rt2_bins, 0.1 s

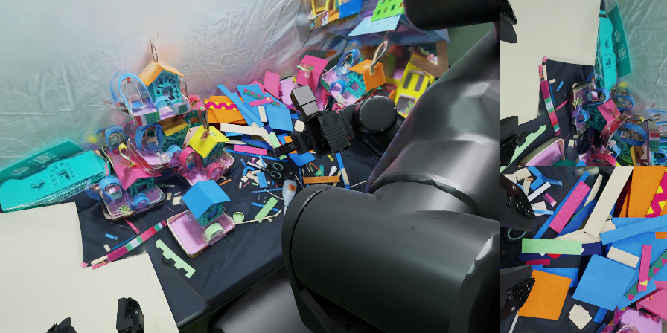R 304 -178 80, 46 -18 -87, -26 -96 6, 43. L 258 433 152, 75 -33 -58, -37 -93 4, 82. Camera 46 362 805, 32 -46 -83, -69 -71 13

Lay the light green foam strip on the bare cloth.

0 128 128 126 127 131 126 123 128 128 128 128 128 128 0
